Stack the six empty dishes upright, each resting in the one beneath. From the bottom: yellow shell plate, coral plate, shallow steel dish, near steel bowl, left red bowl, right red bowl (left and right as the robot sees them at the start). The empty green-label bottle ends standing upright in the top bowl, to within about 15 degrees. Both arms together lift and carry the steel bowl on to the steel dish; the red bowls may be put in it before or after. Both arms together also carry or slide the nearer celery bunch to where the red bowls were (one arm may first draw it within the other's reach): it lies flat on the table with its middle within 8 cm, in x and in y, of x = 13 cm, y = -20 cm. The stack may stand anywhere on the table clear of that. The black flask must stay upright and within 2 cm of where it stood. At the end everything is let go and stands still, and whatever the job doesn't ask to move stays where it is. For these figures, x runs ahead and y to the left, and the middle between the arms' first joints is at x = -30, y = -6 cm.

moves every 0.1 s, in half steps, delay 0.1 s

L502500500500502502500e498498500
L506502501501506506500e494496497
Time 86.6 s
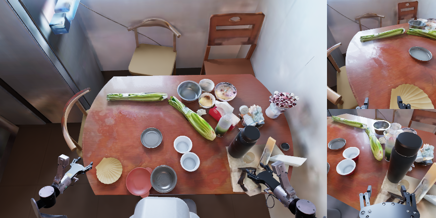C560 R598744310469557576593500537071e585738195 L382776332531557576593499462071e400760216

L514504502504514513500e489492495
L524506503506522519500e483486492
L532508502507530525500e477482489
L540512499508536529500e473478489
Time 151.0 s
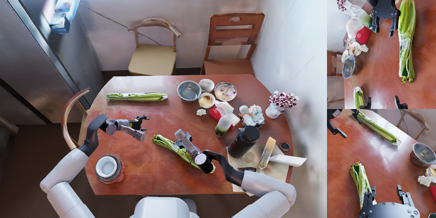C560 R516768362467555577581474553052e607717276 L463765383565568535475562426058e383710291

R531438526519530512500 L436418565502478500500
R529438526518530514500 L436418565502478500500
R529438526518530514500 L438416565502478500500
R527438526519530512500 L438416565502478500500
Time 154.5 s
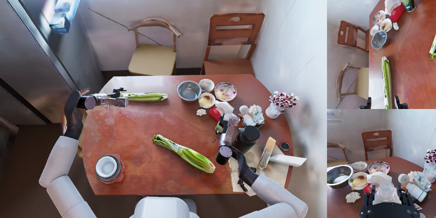C560 R583753383531524592595500468052e612718264 L438733409552568553497563422058e387698296

R501498510500500500460
R499496506500500500460
R498496502500500500460
R498496502500500500465
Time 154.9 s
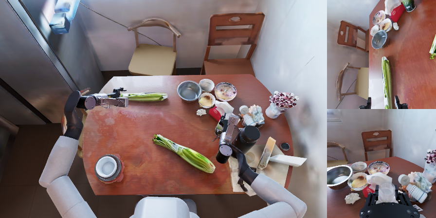C560 R584753385532524592595500467036e612718265 L438733409552568553497563422058e387698296

R498496502500500500465
R498496502500500502465
R500476502
R500456502
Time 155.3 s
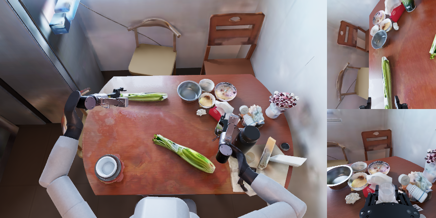C560 R583752385532525592595500467036e612718265 L438733409552568553497563422058e387698296

R502436500
R502430500
R500424502
R500424502
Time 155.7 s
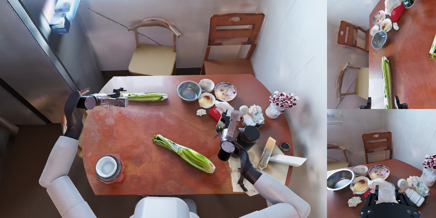C560 R583741385531526591595500467036e613714264 L438733409552568553497563422058e387698296

R500428500
R502430500
R502432500
R502430500
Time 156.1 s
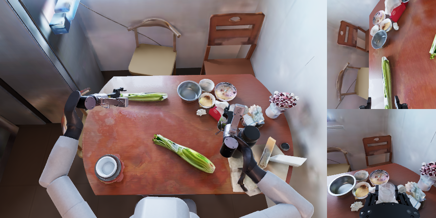C560 R583728385531526591595500468036e614711264 L438733409552568553497563422058e387698296

R502456500
R502480500
R500500500
hold
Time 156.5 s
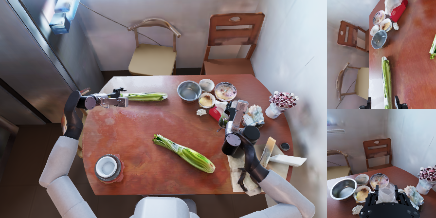C560 R583721385531525592595500467036e614710264 L438733409552568553497563422058e387698296

R489502505500498500490e497504506
R456510515500490502490e492510519
R410516527499480506490e483518538
R363522535499468510490e471526555
R318520538499458512490e459530571
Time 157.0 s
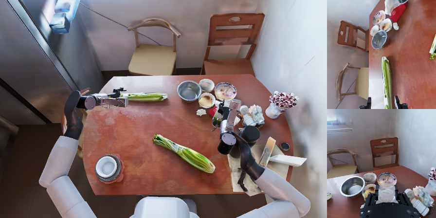C560 R571723389521526594597503477036e611712270 L438733409552568553497563422058e387698296

R278518531499452512490e445530584
R244510515501444510490e432526592
R217500491501438508490e417520597
R203492461501434506490e404514595
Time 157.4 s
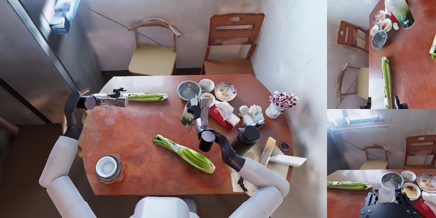C560 R525726393484526595599511513036e600718286 L438733409552568553497563422058e387698296

R192484429503430504490e392506591
R201482396506430503490e385496582
R216480368506432499490e380486572
R241484345509434495490e378480559
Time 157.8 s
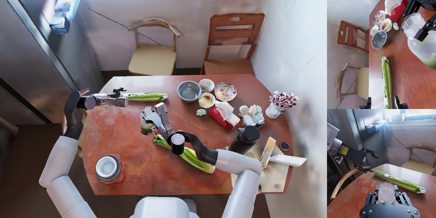C560 R471723380445524580584513553036e582719302 L438733409552568553497563422058e387698296

R273488333511438493490e383476546
R311496331509444493490e393476533
R348502342509450491490e405476522
R386506365509460491490e422478512
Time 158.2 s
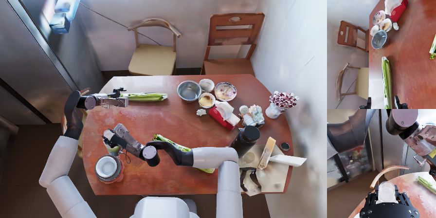C560 R424721348417522550553506585036e558715312 L438733409552568553497563422058e387698296

R420508397507472495490e441482507
R455506438504484497490e465490504
R483504476502494498490e486496500
R497502496
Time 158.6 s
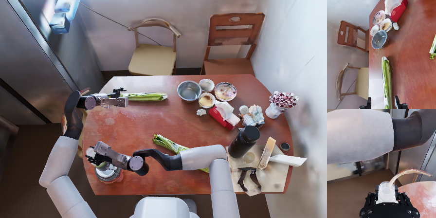C560 R407722326409524533534500594036e546712313 L438733409552568553497563422058e387698296

hold
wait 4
R502512500
R506522501
R510532503
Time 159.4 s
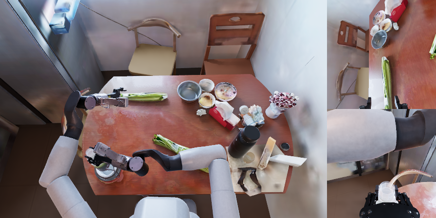C560 R406723326408524532533500594036e546712313 L438733409552568553497563422058e387698296

R510528501
R506528499
R502530498
R500534498
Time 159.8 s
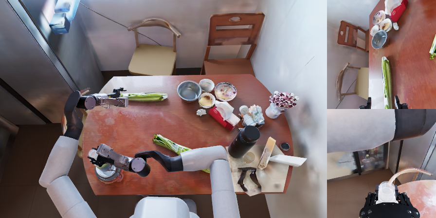C560 R408728326408524532533499594036e547714313 L438733409552568553497563422058e387698296

R502536502
R502534500
R502534500
R502534500
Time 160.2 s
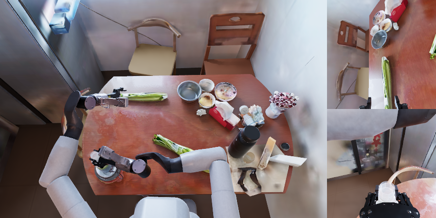C560 R408734326408524532533499594036e548717312 L438733409552568553497563422058e387698296

R502530502
R502522500
R500518500
R500512500498500500525
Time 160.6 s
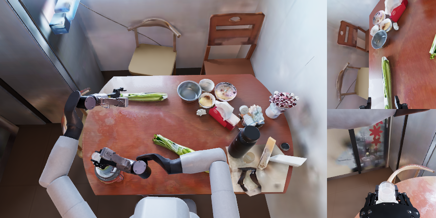C560 R408738326408524532533500594036e548718312 L438733409552568553497563422058e387698296

R500508500498500500525
R500502500498500500522
R500502500498500500506
hold
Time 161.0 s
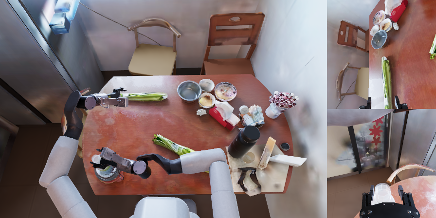C560 R408739326408524532533500594059e548719312 L438733409552568553497563422058e387698296

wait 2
R523476493
R544450483
R550436486
R544442487
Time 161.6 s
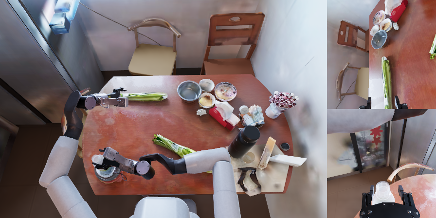C560 R413734324408525532533501594059e553717312 L438733409552568553497563422058e387698296

R542446489
R542446487
R525466493
R508486499
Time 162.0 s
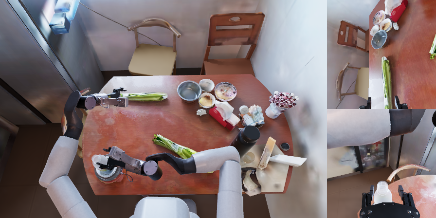C560 R421724321408525532533501594059e560713312 L438733409552568553497563422058e387698296

hold
hold
hold
hold
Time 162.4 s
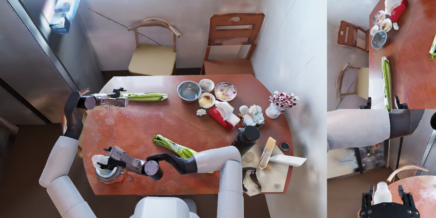C560 R421724321408524532533501594059e561712312 L438733409552568553497563422058e387698296

hold
hold
hold
hold
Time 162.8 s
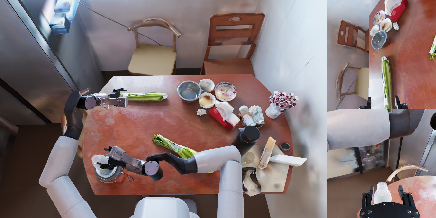C560 R421723321408524532533501594059e561712312 L438733409552568553497563422058e387698296

hold
hold
hold
hold
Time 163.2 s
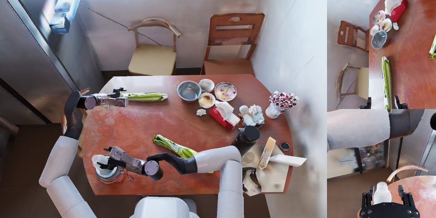C560 R421723321408524532533501594059e561712312 L438733409552568553497563422058e387698296

done
